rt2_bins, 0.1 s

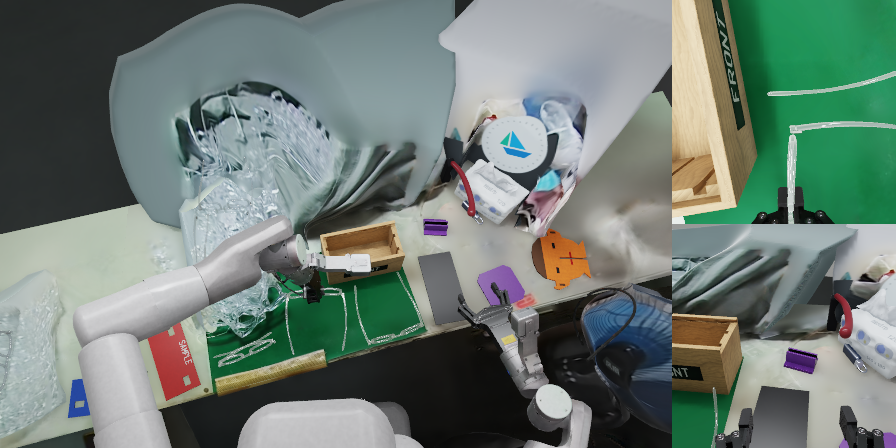R 363 -333 150, 94 25 -25, 26 -96 3, 70. L 426 11 60, 1 -25 -97, -100 0 -1, 4. Camera 73 -12 1133, 44 -2 -90, -6 -100 -1

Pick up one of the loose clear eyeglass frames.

0 128 128 128 128 128 128 0 128 128 132 129 127 127 255
